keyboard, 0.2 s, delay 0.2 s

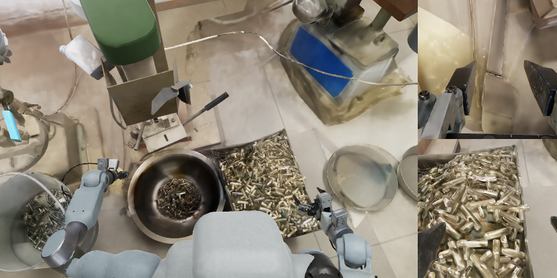R 372 1162 316, -24 58 78, 96 1 28, 101. L -437 1460 490, 11 90 41, 99 -11 -3, 47. Camera 1542, 0 91 42, 100 0 0

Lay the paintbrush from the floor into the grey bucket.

L> f7 s1 k1 e1 x1
